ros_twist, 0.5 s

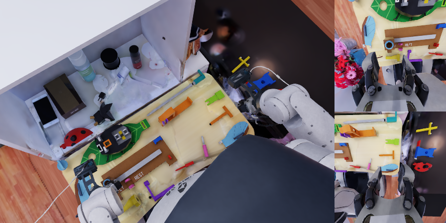R 251 -369 218, 43 0 -90, 0 -100 0, 46. L 278 191 160, 30 -3 -95, -6 -100 1, 64. Camera 131 39 1150, 25 -17 -95, -57 -82 0

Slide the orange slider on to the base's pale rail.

right_twist: {linear: {x: 0.000, y: 0.000, z: 0.000}, angular: {x: 0.00, y: 0.00, z: 0.00}}
right_gripper: {position: 0.045}
left_twist: {linear: {x: 0.010, y: 0.001, z: -0.031}, angular: {x: 0.00, y: 0.04, z: 0.08}}
left_gripper: {position: 0.064}
